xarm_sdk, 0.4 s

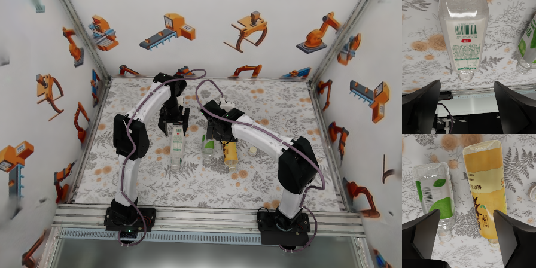R 321 -61 110, 48 -6 -88, -10 -99 1, 75. L 336 140 114, -15 -7 -99, 0 -100 7, 74. Camera -135 6 942, 49 2 -87, 3 -100 -1
right.set_servo_cartesian([320.7, -60.8, 109.8, 179.2, -28.9, -5.6])
right.set_gripper_position(662)
left.set_servo_cartesian([336.4, 140.2, 113.7, 175.8, 8.5, -0.9])
left.set_gripper_position(656)

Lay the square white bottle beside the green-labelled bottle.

right.set_servo_cartesian([320.6, -60.6, 109.8, 179.2, -28.9, -5.6])
right.set_gripper_position(666)
left.set_servo_cartesian([339.2, 137.5, 112.8, 175.2, 8.3, -1.0])
left.set_gripper_position(666)
